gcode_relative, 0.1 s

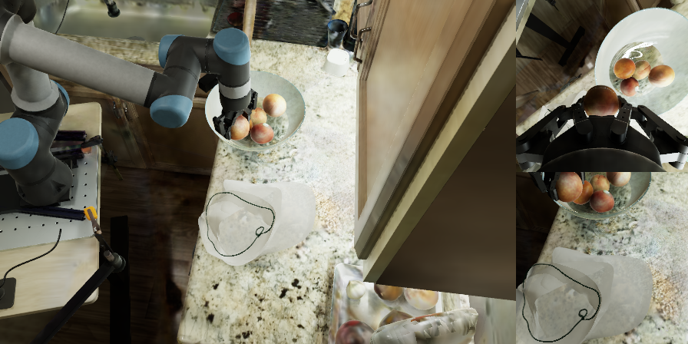R 562 -35 173, -1 0 -100, 80 60 0, 61. Camera 490 -757 1121, 9 52 -85, 98 -18 0

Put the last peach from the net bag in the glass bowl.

G91 G1 X3.7 Y25.5 Z-2.5 A0.0 B0.0 C-1.2 S60.6
